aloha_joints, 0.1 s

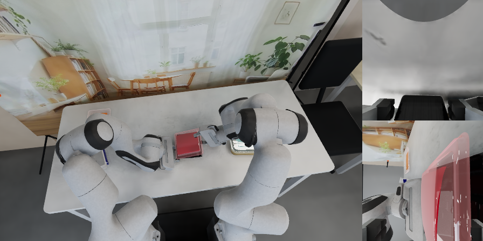R joints -21 25 14 -137 75 115 -24, 442 -114 107, 4 92 -38, -2 -38 -93, 78. L joints 35 47 -45 -137 -76 153 30, 404 15 17, 0 -84 -55, 100 1 -1, 56. Camera -131 20 1182, 55 -4 -83, -10 -99 -2
[0.604, 0.812, -0.781, -2.387, -1.332, 2.668, 0.523, 0.71, -0.373, 0.444, 0.241, -2.392, 1.308, 2.005, -0.417, 1.00]

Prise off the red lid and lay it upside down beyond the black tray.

[0.604, 0.812, -0.781, -2.387, -1.332, 2.668, 0.523, 0.19, -0.378, 0.460, 0.245, -2.383, 1.314, 2.005, -0.431, 1.00]
